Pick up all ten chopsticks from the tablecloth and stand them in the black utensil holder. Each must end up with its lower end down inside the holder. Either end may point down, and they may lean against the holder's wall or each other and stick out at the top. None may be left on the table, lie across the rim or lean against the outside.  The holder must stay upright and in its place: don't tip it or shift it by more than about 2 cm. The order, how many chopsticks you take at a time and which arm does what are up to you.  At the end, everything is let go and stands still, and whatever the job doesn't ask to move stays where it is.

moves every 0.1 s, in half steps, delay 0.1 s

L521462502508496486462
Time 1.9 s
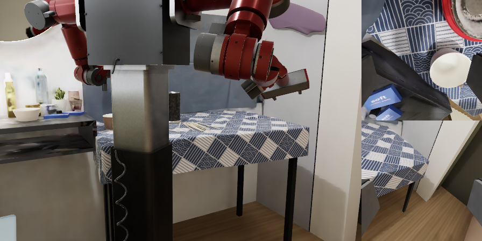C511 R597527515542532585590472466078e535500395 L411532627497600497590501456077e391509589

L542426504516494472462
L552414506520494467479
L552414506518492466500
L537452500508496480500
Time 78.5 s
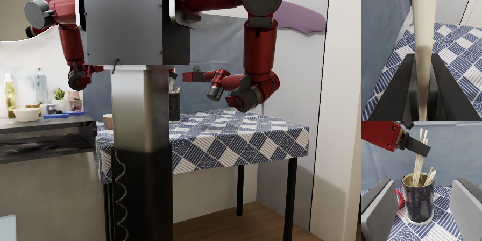C511 R510516609455509589589502545045e566516482 L493517651574546550556499417005e381508594

L499528497
L501522498
L500522500
L498526499
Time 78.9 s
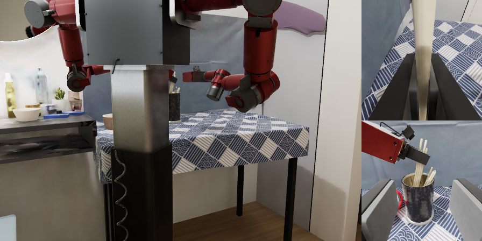C511 R510516609455509589589502545045e566516482 L493521650574546550556499417005e381510592

L499528497
L499528497
L498528499
L498530499
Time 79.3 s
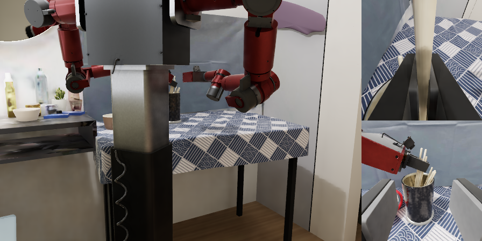C511 R510516609455509589589502545045e566516482 L493528650574546550556500417005e380512589

L499530497
L499522497
L500508500500500500518
L500502500500500500518
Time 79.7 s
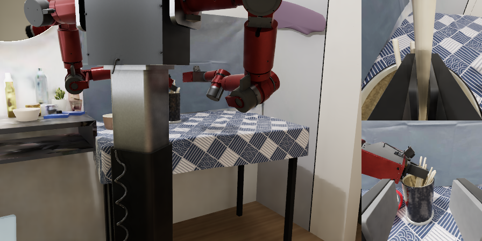C511 R510516609455509589589502545045e566516482 L493532650574546550556500417016e380514587

L500500500500500500506
hold
hold
hold
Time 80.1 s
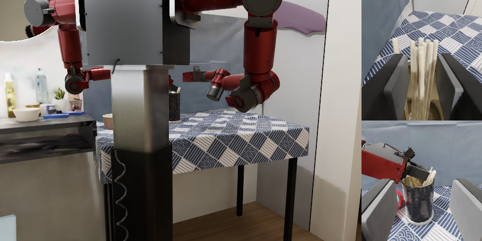C511 R510516609455509589589502545045e566516482 L493532650574546550556500417023e379513588

L488460493500500500517
L475420483500500500517
L473408482
L473408482
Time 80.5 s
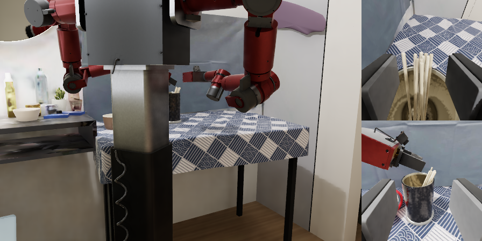C511 R510516609455509589589502545045e566516482 L489519647574546550556499417040e377511591

L485446489
L498486499
hold
hold
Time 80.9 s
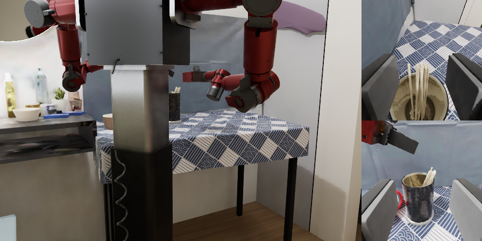C511 R510516609455509589589502545045e566516482 L487512646574546550556500417040e376509593

hold
hold
hold
hold
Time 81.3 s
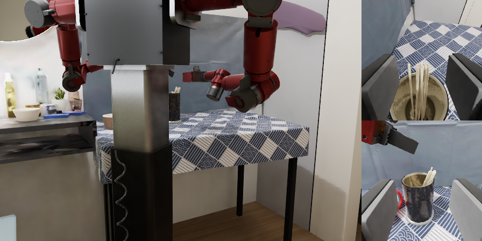C511 R510516609455509589589502545045e566516482 L487512646574546550556500417040e376509594

hold
hold
hold
hold
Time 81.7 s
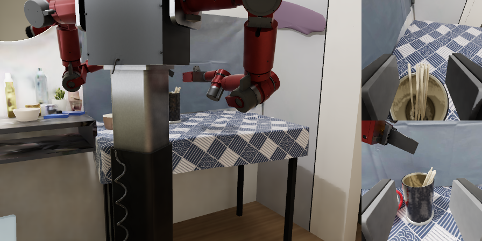C511 R510516609455509589589502545045e566516482 L487512646574546550556500417040e376509594

hold
hold
hold
hold
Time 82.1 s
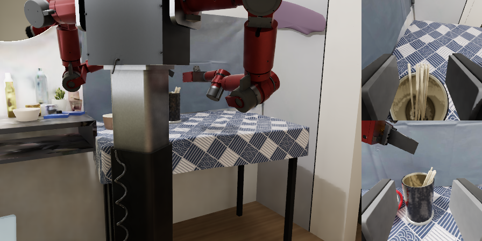C511 R510516609455509589589502545045e566516482 L487512646574546550556500417040e376509594

done
